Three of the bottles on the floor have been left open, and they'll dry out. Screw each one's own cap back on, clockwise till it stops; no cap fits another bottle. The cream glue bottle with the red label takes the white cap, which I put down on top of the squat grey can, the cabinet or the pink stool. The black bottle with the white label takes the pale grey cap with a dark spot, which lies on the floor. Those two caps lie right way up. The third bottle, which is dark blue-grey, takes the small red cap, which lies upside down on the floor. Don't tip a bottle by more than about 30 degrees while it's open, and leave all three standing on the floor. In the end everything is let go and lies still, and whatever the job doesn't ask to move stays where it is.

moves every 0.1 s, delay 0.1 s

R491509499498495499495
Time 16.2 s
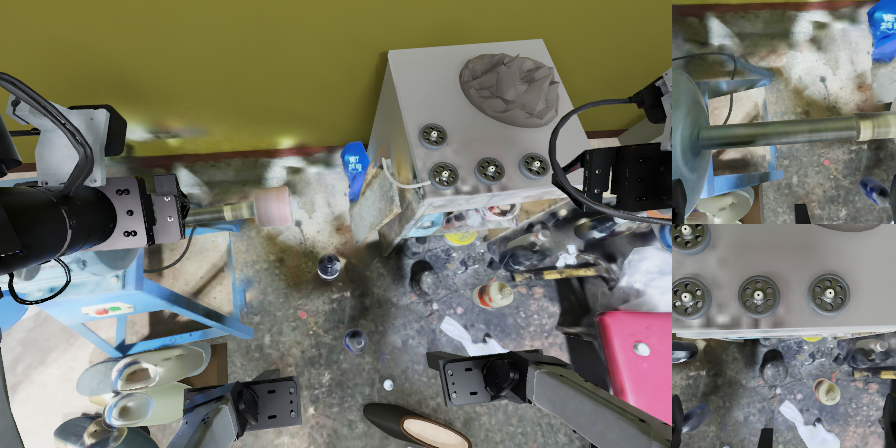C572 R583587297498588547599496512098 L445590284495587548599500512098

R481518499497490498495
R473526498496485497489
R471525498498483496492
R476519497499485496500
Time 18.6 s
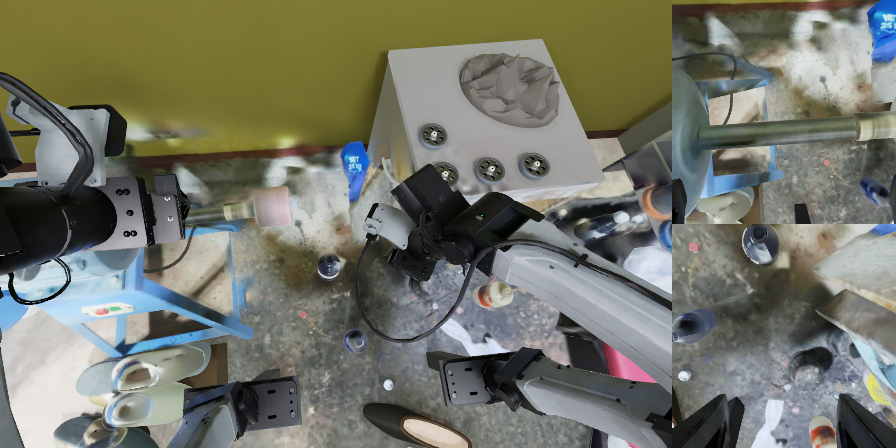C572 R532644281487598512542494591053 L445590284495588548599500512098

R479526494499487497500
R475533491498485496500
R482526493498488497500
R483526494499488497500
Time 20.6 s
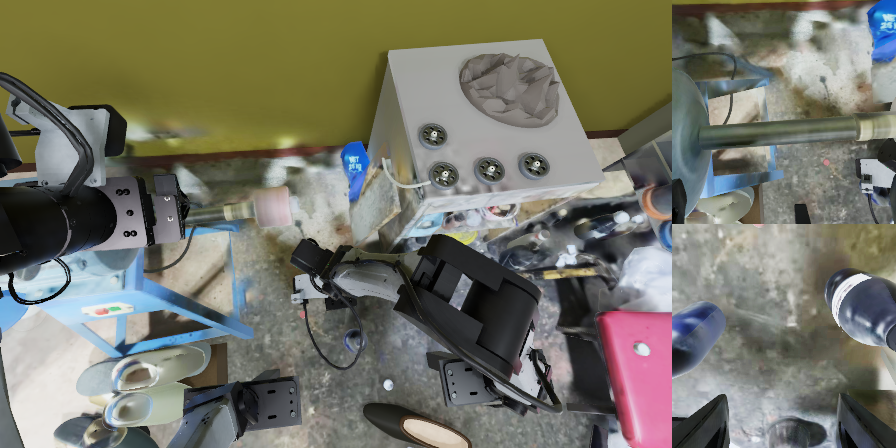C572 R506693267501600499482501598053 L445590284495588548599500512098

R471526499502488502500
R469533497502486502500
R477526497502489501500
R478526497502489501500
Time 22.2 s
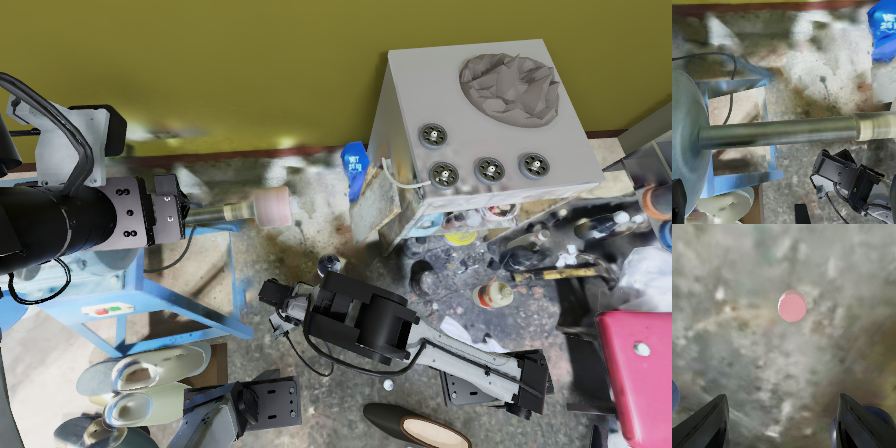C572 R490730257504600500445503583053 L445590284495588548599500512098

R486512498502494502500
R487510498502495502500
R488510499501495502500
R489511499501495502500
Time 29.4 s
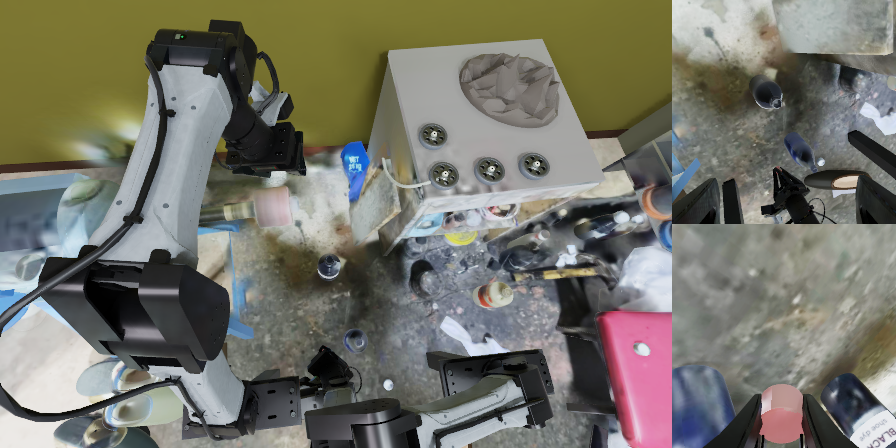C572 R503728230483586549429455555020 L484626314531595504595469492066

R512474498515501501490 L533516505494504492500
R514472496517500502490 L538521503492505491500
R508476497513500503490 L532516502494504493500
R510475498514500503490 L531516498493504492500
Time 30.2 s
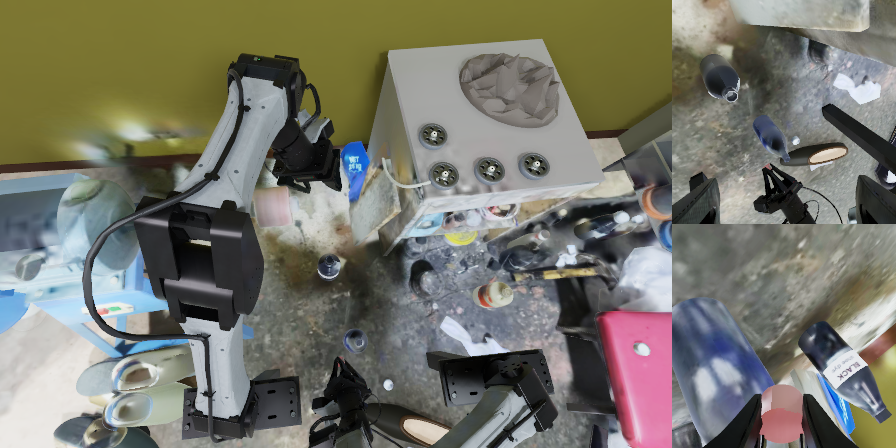C572 R514721225483569570423446534020 L501641313541590483590457489066

R515472500518497505490 L534520474488507491500
R517473502518496504490 L532519468487508491500
R516475502517496505490 L530520464486508490500
R516478503516495505490 L529519462486508490500
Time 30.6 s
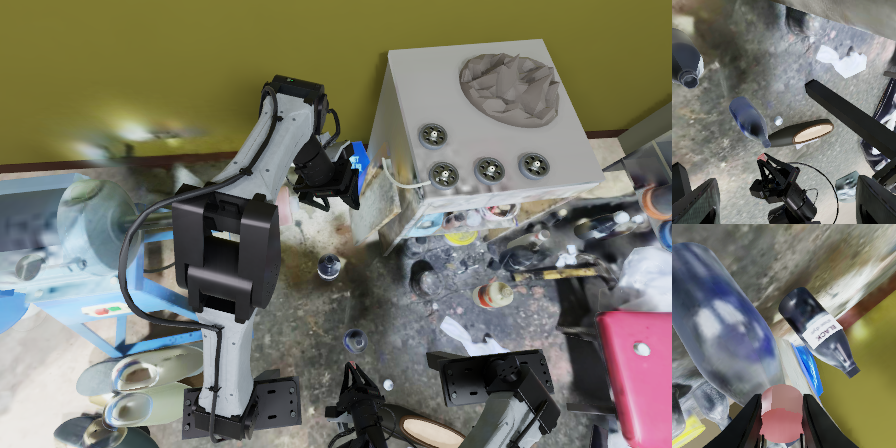C572 R520714224479556580421442520020 L510647305545584469586450488066

R511485504512497505490 L522513473490506492500
R511486504512496504490 L522511473490506492500
R513483505513495503490 L522511469489506491500
R516482504515494502490 L524514461487507491500
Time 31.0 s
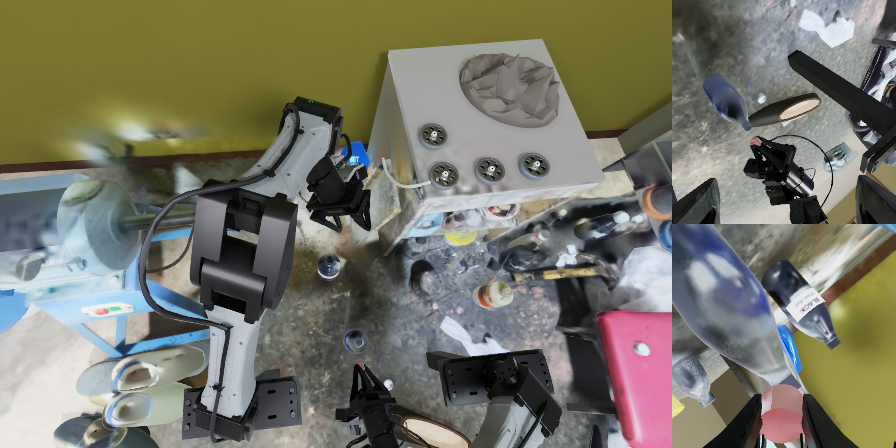C572 R525710224475544586420440508020 L515651295547577457582444488066

R512486504512495503490 L521512469490506492500
R511486504511495504490 L521511469490506491500
R511484504512494504490 L522511468490506490500
R514482504514493503490 L524513462488506490500
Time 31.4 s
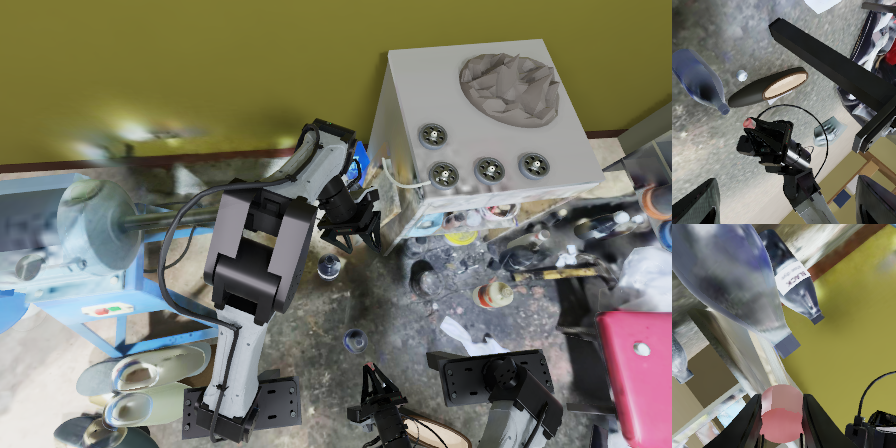C572 R530706225470532590419441495020 L521655285547569446578438489066

R510486504510494504490 L520511470491505491500
R509486504509494504490 L518511470490504490500
R511483505511494503490 L518513468490504489500
R514481506514493501490 L519517462488504488500
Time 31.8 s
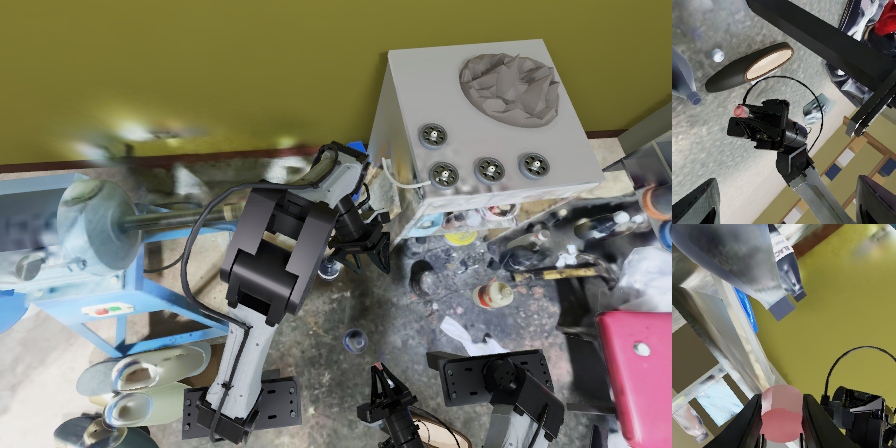C572 R535702226464521591420443482020 L525659275548560436573432491066

R510487505509495503490 L516512471491503490500
R508487504509494504490 L514513473491502489500
R509483505511493503490 L512516472490501488500
R512481506514492502490 L512522466488501487500
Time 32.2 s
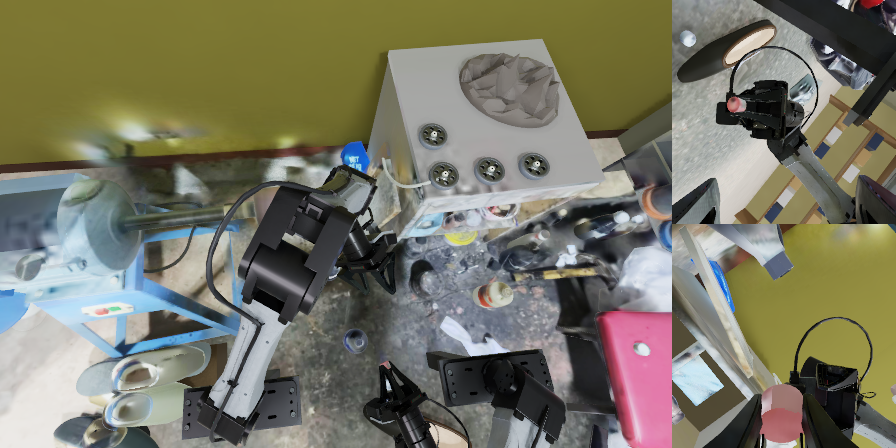C572 R539697228458509591422446469020 L529664265549550429567426495066

R512481507514493502490 L511526463487501487500
R511482506513494503490 L510524467489500487500
R509484506510495503490 L509520472492499487500
R508486505508496503490 L509516478494499488500
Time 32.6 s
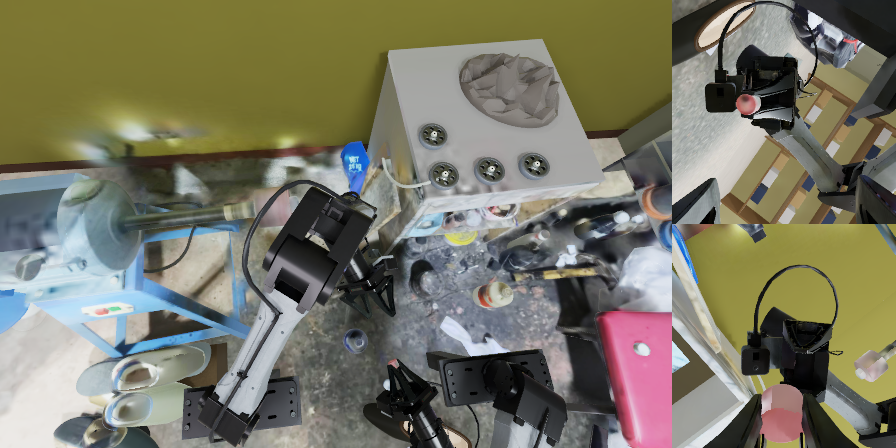C572 R542692230450494587425453454020 L530673254551535422560420503066

R505487507507497502490 L508512482495498490500
R503488510507497501490 L507510485496498491500
R501488511507498501490 L505509488496498493500
R500488510506498501490 L505508490497498494500
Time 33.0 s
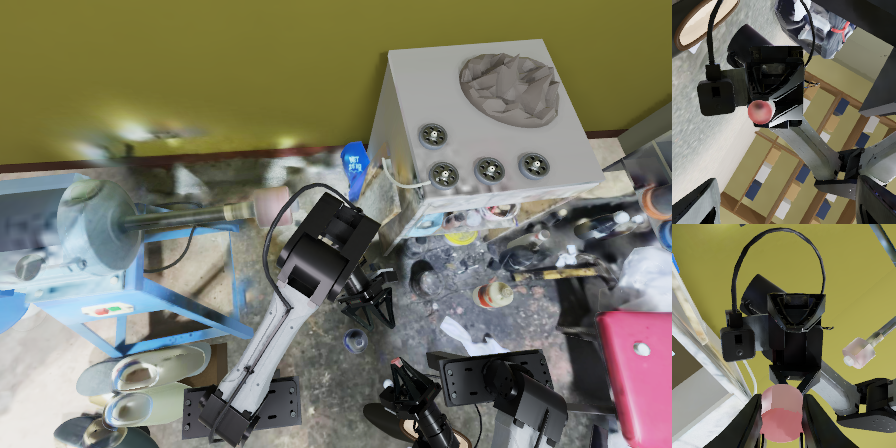C572 R543690231447487584428455448020 L531677248553527420554416508066

R499489509505498500490 L504507490497498495500
R500490509504499500490 L504505491497498496500
R500489510505499499490 L504506491497498496500
R501488510506499499490 L504507490497498496500
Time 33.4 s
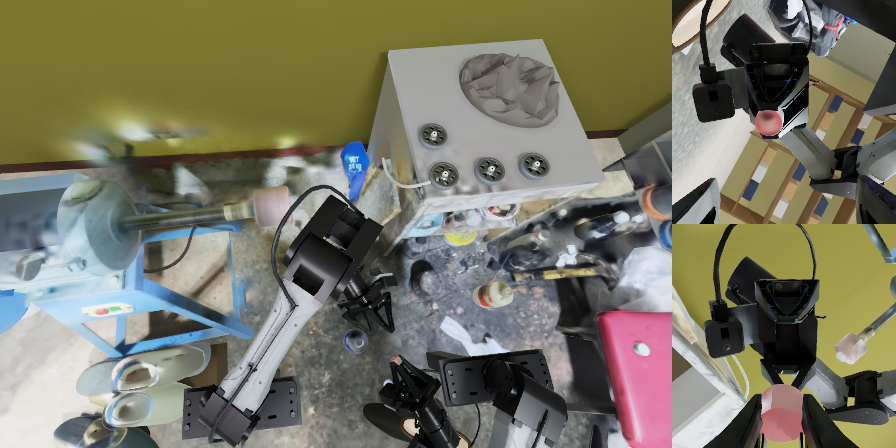C572 R542689233445484582430455444020 L532680246555523420551414510066

R501488509506499499490 L503505491498499497500
R502490508504500499490 L503503494498499497500
R502491507503500499490 L503501496
R502491506503501498490 L503501497
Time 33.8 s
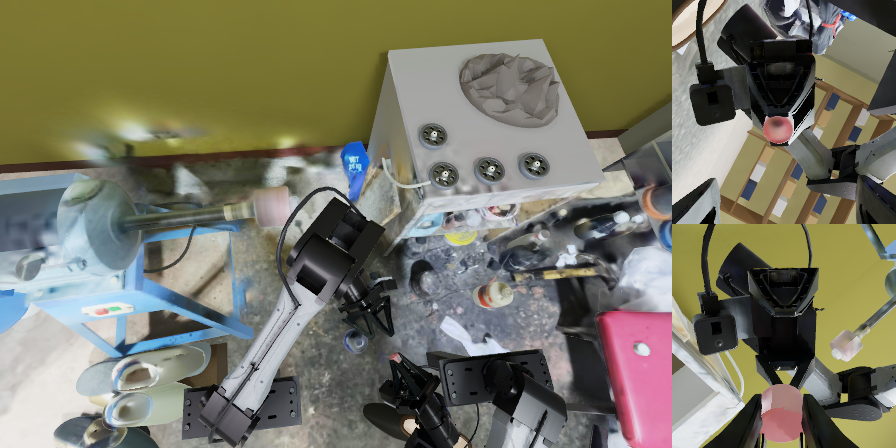C572 R542688234444482581431456442020 L532681244555521419549414511066

R502491506504501498490 L503501498
R503491506504501498490 L503500498
R502493504503501499490 L503500498
R501496503 L503500499
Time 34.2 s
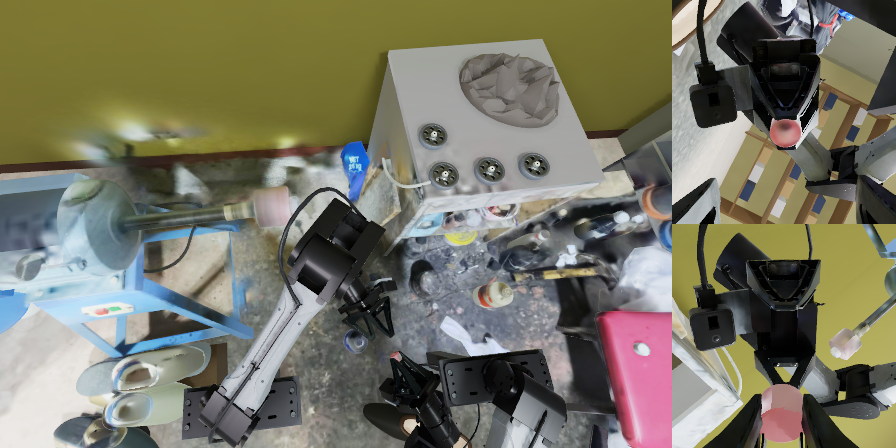C572 R542687235444481580431457442020 L532681244556520420548413512066

R501498502
hold
hold
hold
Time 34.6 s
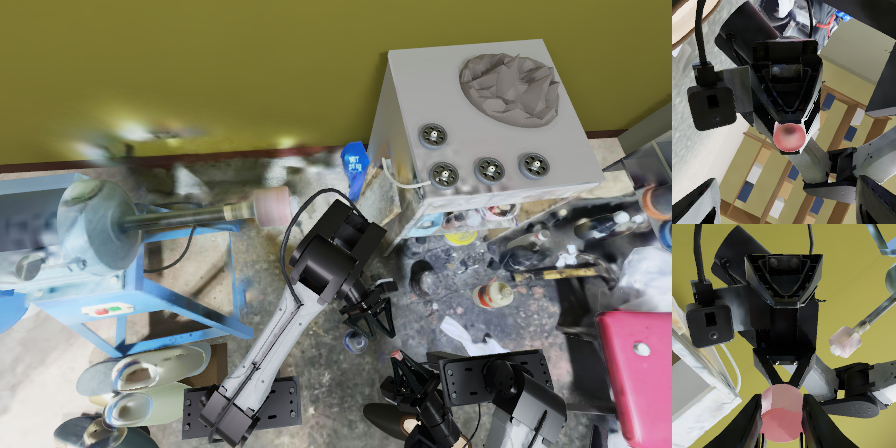C572 R542686236444480581431458442020 L532681243557519420547413513066

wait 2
L507502495
L513503490
L513502489
L510500489498499502500
L507500490498498503500
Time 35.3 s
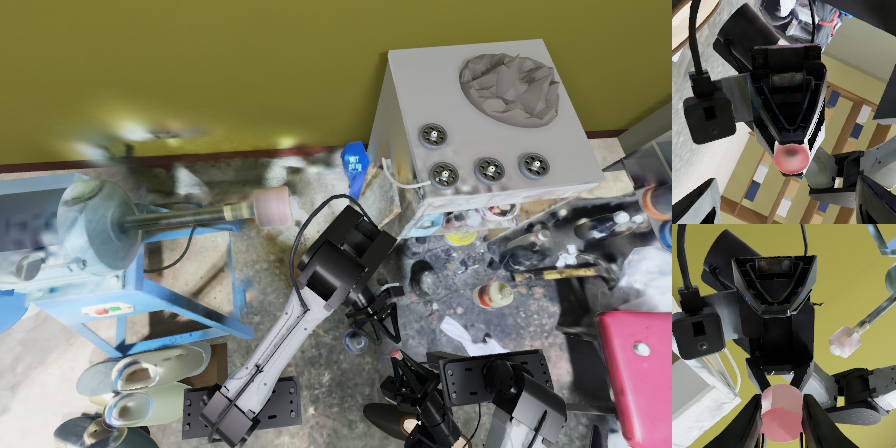C572 R543686236444480581430458441020 L536683241555520419546412510066

L506499490498498503500
L506497491498498503500
L506495495498498502500
L506493496
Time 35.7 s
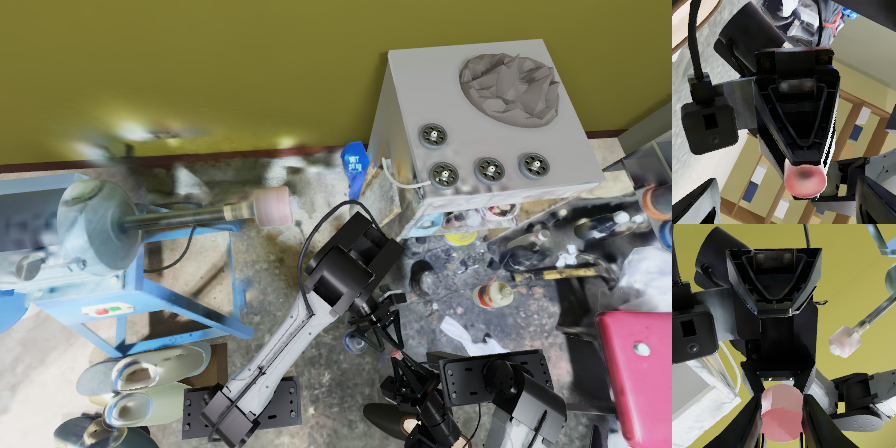C572 R543686236444480581430458441020 L538685237555520419548413512066

L507493496
L507493495
L506492496
L505491500
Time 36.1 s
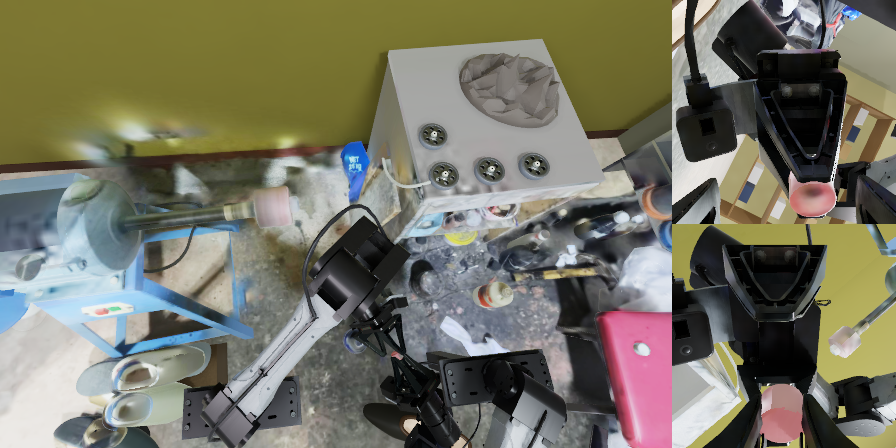C572 R543686236444480581430458441020 L539686235556519419548413512066

L504490503
L504489504
L504490504
L504490504
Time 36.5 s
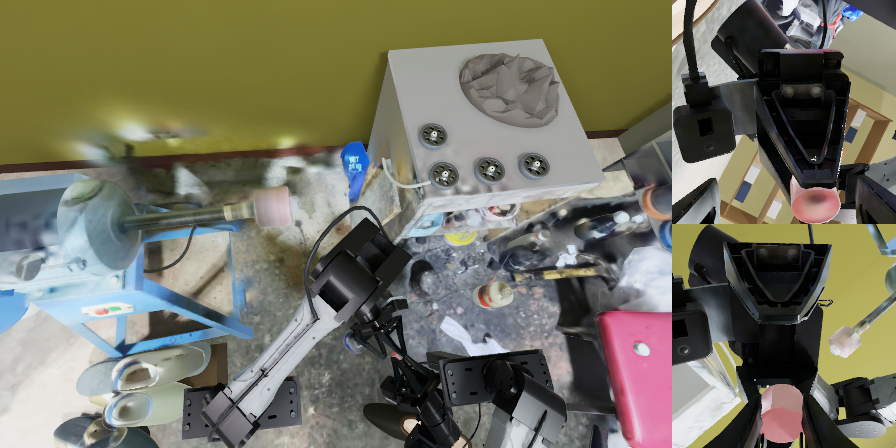C572 R543686236444480581430458441020 L539686234556519419549414514066

L504491504
L503493503
L501497501
hold
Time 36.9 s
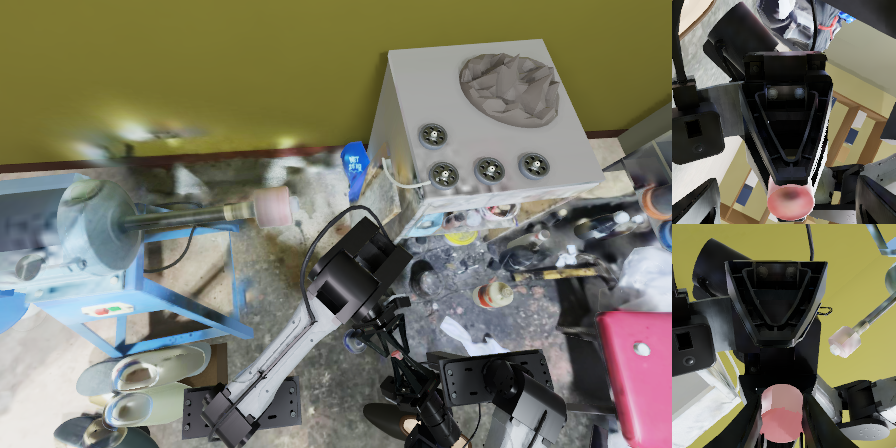C572 R543686236444480581430458441020 L540683235557519420548413513066

hold
hold
L500500500501500500460
L500500500501500500460
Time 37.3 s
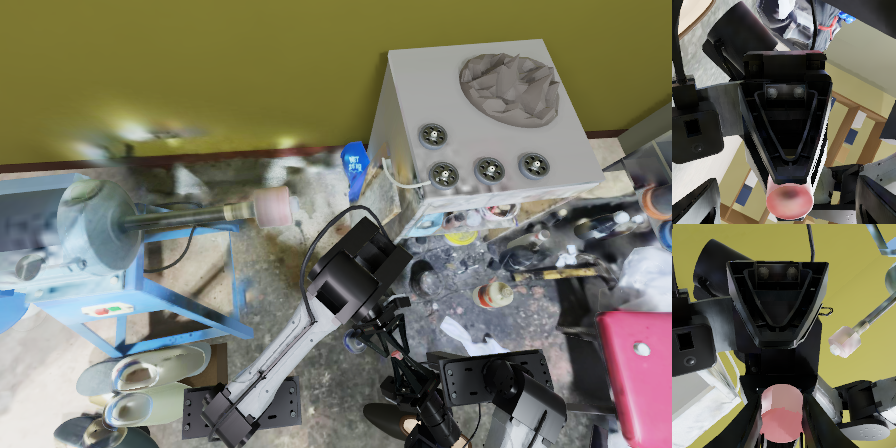C572 R543686236444480581430458441020 L540683235557520420548413513055

L500499500500500500460
L500499500500500500473
L500501500500501500480
L499501500500501500480
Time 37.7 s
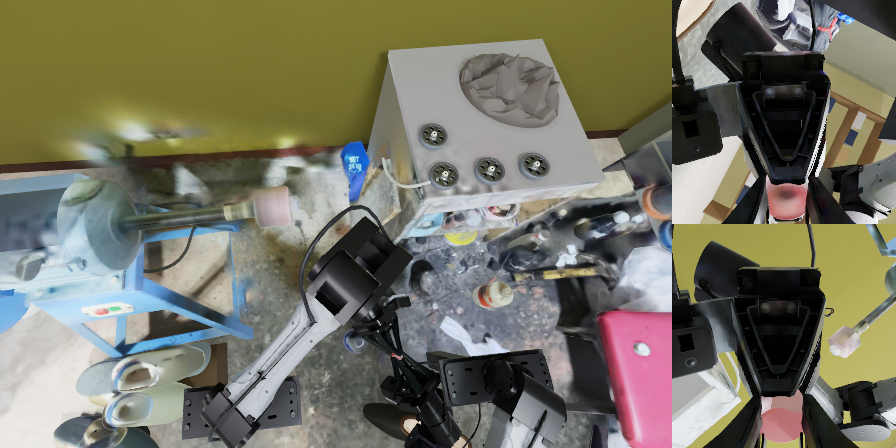C572 R543686236444480580430458441020 L540683235557520420548413513020

L500501500500501500480
hold
hold
hold
L499502500
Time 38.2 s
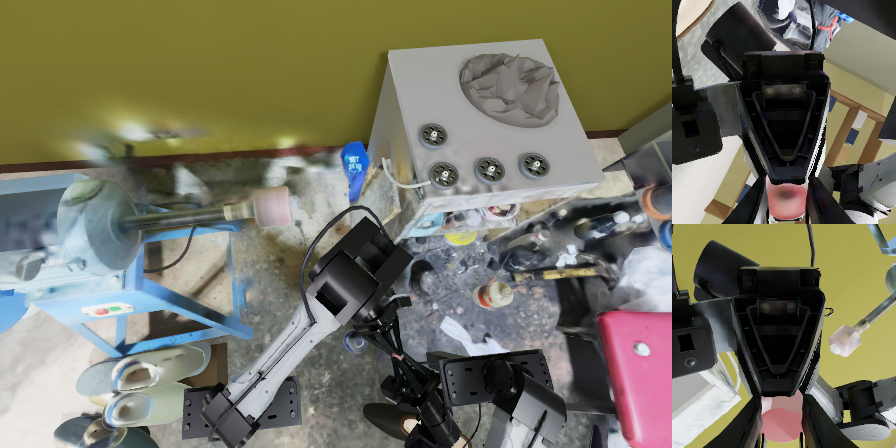C572 R543686236444480581430459442020 L540683235556520420548413512020

L499502500
L499502500
R499501499 L499503499
R499501499 L499503499
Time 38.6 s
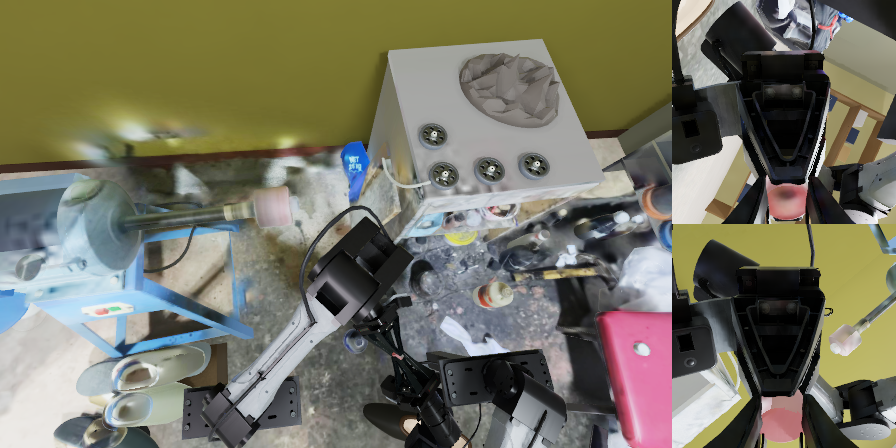C572 R543685236445480581430459442020 L540683235556520420548413512020

R499501499 L499502499
R499501499 L499502499
R499501499 L499502499
R499501499 L499502499
L499502499
L499502499
L499502499
L499502500
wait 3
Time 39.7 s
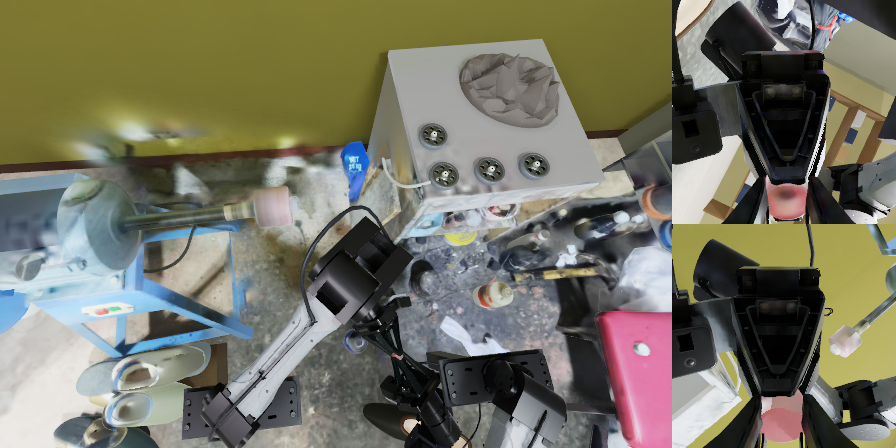C572 R543686236444480581430458442020 L540683235557519420548413513020

R500500500500500499539
R500500500500500499539
R500500500500500500528
hold
L501498501
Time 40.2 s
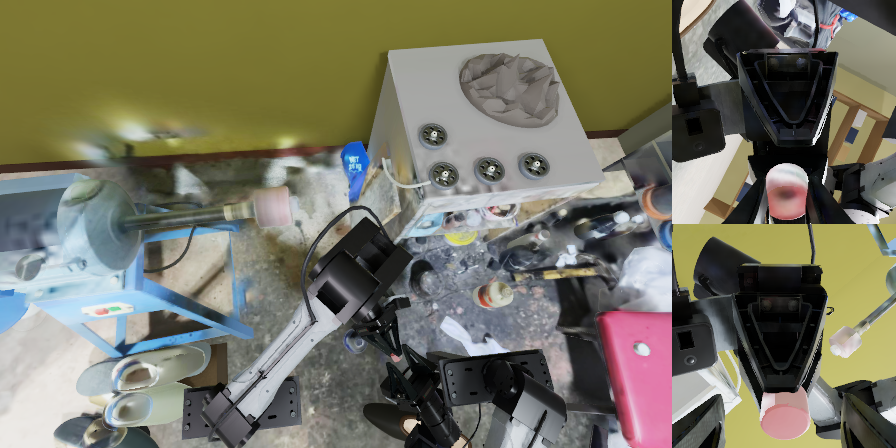C572 R543686236444480581430458442058 L540684235556519419548413513020

L501498501
R507503487500501499500 L494496512501499500490
R513506474 L487494523501499501490
R513505476 L488496521
R507510481497508497514 L487501522505497506490
R501516486495512493514 L485503519505497514490
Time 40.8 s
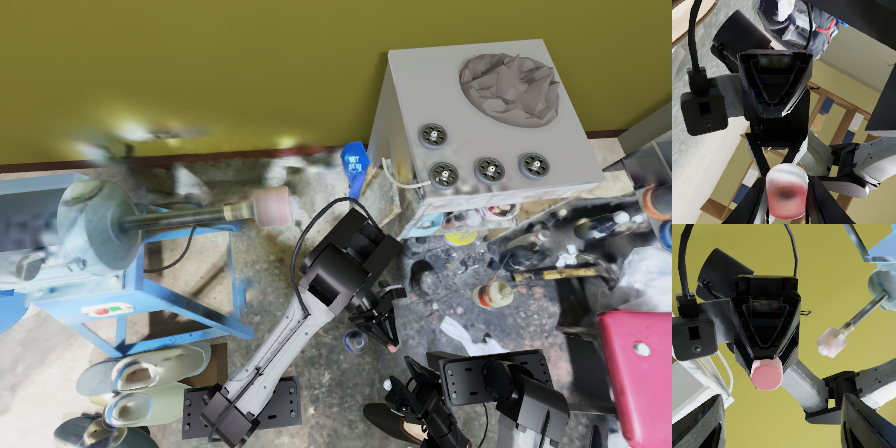C572 R545688229441481578432459439061 L537682240557521421549414513020

R496520487493512491515 L485500517503494522490
R493521490494512490509 L488493520504492526490
R492520494496511489511 L492491517504490528490
R492520496496510489508 L492493513503488530490
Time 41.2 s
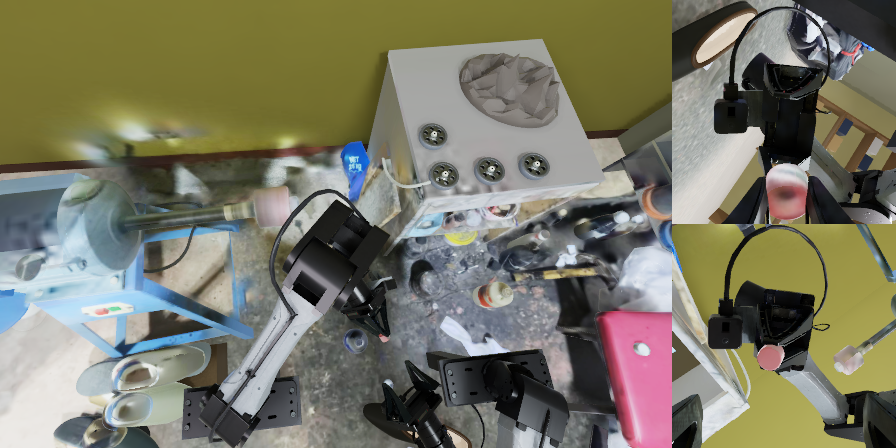C572 R543694225448491585424460449081 L534685246556536426561421508020

R491519496495509489510 L492495510502486530490
R489518495495508489507 L492497508502485530490
R488518495495508489509 L493498505502484529490
R487517495495507489507 L494498503503484529490
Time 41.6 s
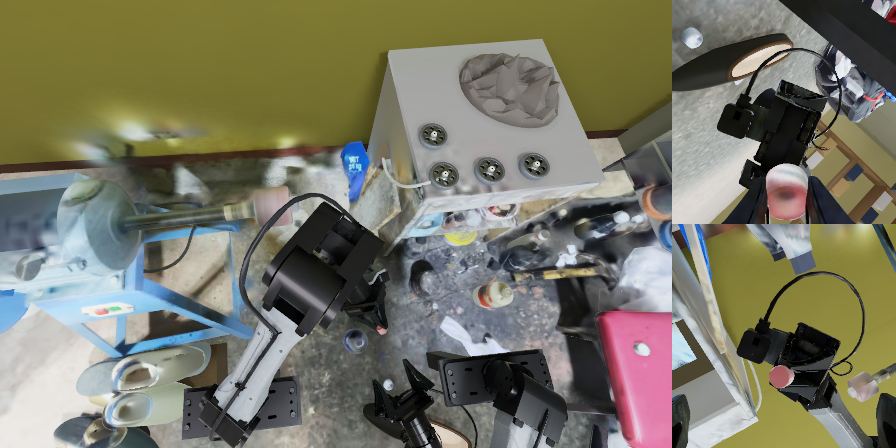C572 R542700225457500590415467459093 L533686249553555436577437510020

R486517496495507489500 L495498500504483528490
R486516496495507490500 L496499498505484527490
R485517496494507490500 L495499497506482526490
R485516496494506490500 L494501497507482526490
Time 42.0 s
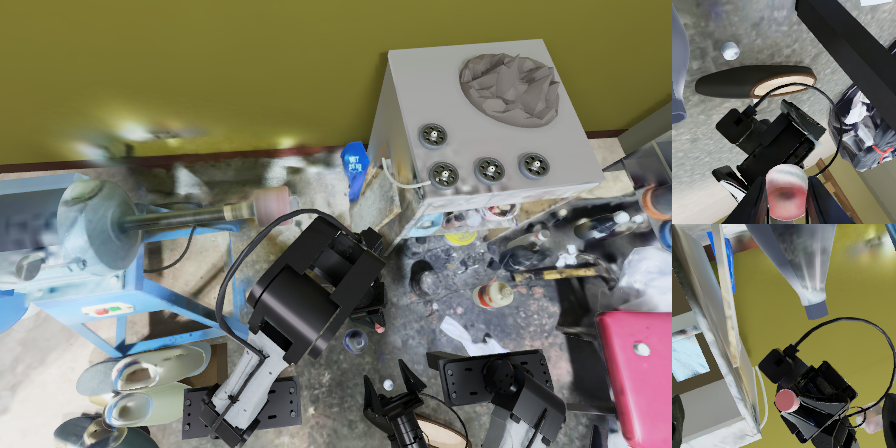C572 R539706225465509593409473468097 L532687250545571446589457518020

R485516496494506490500 L494501496508481525490
R485515496494506490500 L494502496509480524490
R485515496494506490500 L493502495510479523490
R485515497494506491500 L492503495511479523490
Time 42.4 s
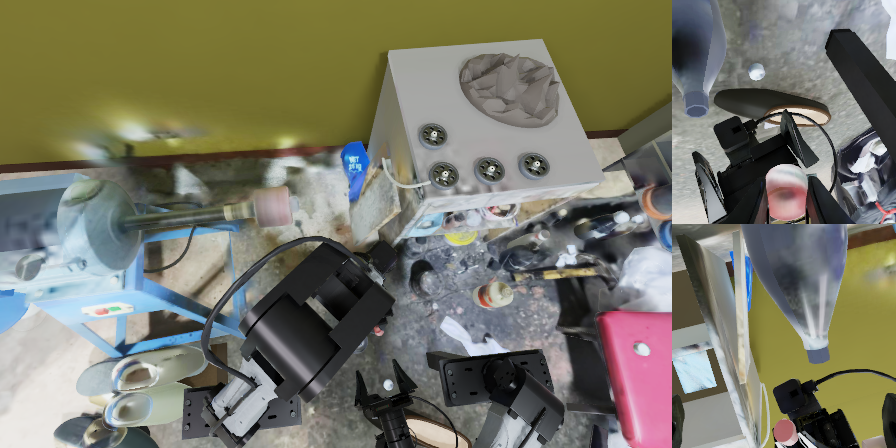C572 R535712226473517595405480476097 L531689248534585459593476528020

R484515497494506491500 L490503495511478522490
R484516499493506491500 L490503496513478521490
R485516500493506490500 L488503495514477520490
R486516501494505490500 L488503495515477518490
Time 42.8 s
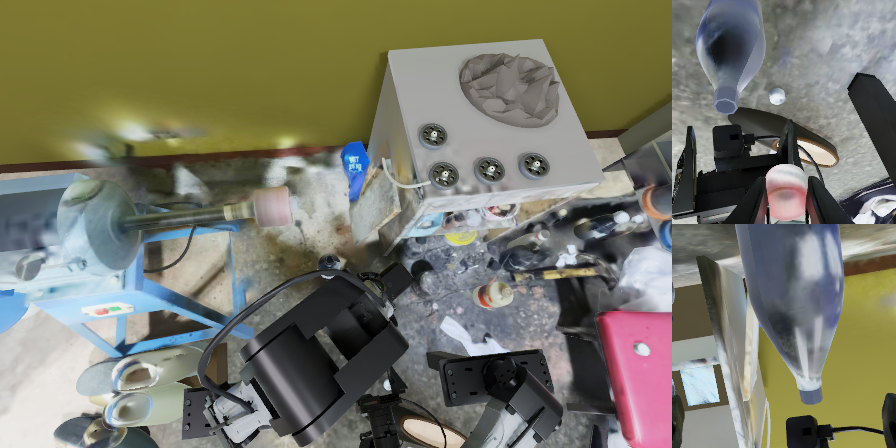C572 R532717226482525595402487484097 L529692244520594472591493541020

R486516502494505490500 L487504495516477517490
R487516503494504491500 L487503497515478515490
R491513504495503492500 L489501500513481512490
R495511504497502493500 L491501503511484508490
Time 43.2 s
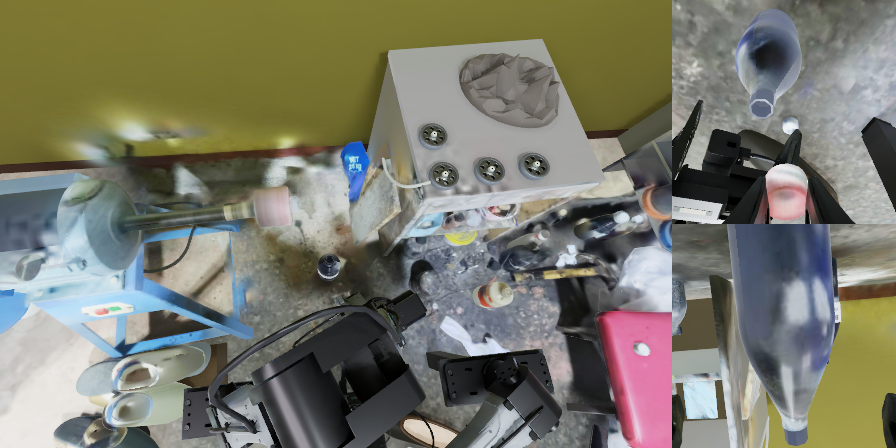C572 R528721227489532594401494491097 L527695240506599486584503554020

R497509503498502494500 L493502503510487506490
R496509503498502496500 L492503501508490505490
R498510505498502497500 L491505499507491505490
R499511506498502497500 L489507498506492505490
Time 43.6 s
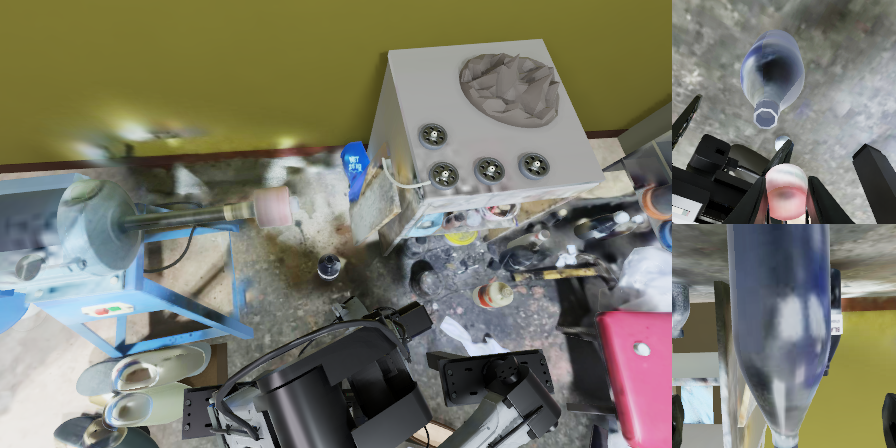C572 R526722227493535593400498493097 L526695240502600494578502563020

R500511506499502496500 L488509496506492506490
R500509505499501496500 L487508496504494506490
R501508504 L488506497503495505490
R502506503 L490503499503496503490
